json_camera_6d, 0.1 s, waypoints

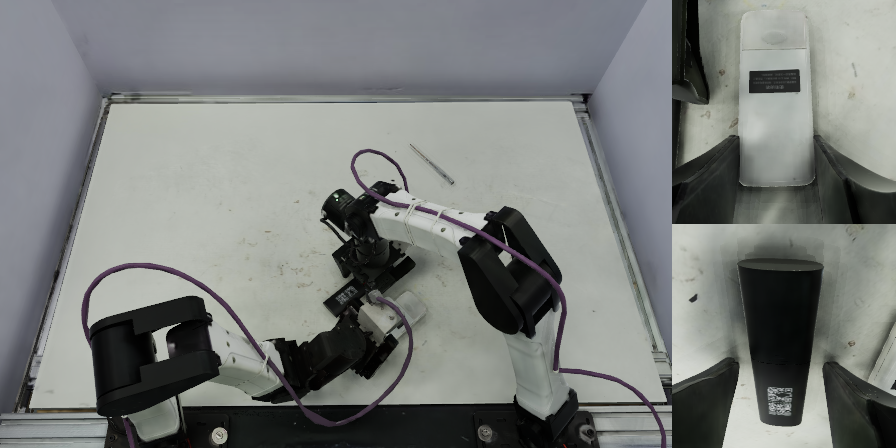R 49 114 1019, 10 45 89, 65 65 -40, 62. L 72 200 958, 66 -25 71, 65 67 -37, 54. Camera 947, 0 -51 -86
{"right": {"position": [0.049, 0.114, 1.019], "rotation": [0.754, -0.618, 0.223, 0.648, 0.647, -0.402], "gripper": 0.062}, "left": {"position": [0.072, 0.200, 0.958], "rotation": [0.378, -0.702, -0.604, 0.651, 0.665, -0.366], "gripper": 0.054}}

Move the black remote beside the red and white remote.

{"right": {"position": [0.049, 0.112, 1.017], "rotation": [0.754, -0.618, 0.222, 0.648, 0.648, -0.399], "gripper": 0.062}, "left": {"position": [0.055, 0.218, 0.974], "rotation": [0.465, -0.703, -0.538, 0.638, 0.688, -0.347], "gripper": 0.020}}
